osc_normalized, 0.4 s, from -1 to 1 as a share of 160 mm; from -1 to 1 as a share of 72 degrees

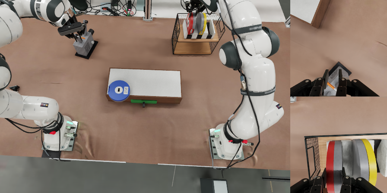R 691 -284 307, -1 1 -100, 4 -100 -2, 33. L 467 415 296, -1 0 -100, -44 90 0, 26. Camera -248 -16 1116, 40 1 -92, 5 -100 1

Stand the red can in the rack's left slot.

[0.005, 0.002, -0.058, 0.000, 0.000, 0.000, 1.00, 0.000, 0.000, 0.000, 0.000, 0.000, 0.000, 0.42]
